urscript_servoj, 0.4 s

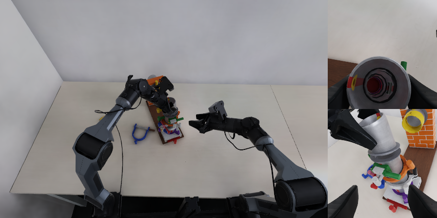R joints 2 78 -47 77 49 -77, 302 -83 244, 40 80 -44, 72 -57 -39, 60. L joints -28 104 -96 -28 62 41, 374 28 248, 21 -55 -81, -86 -50 12, 56. Camera -117 41 929, 57 2 -82, 3 -100 0
servoj([0.0343, 1.3624, -0.8287, 1.3489, 0.8587, -1.3403]) # right
rq_move(100) # right
servoj([-0.4872, 1.8152, -1.6717, -0.4813, 1.0851, 0.7215]) # left
rq_move(110) # left

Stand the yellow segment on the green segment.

rq_move(99) # right
servoj([-0.4962, 1.7982, -1.6198, -0.4787, 1.0337, 0.7200]) # left
rq_move(139) # left
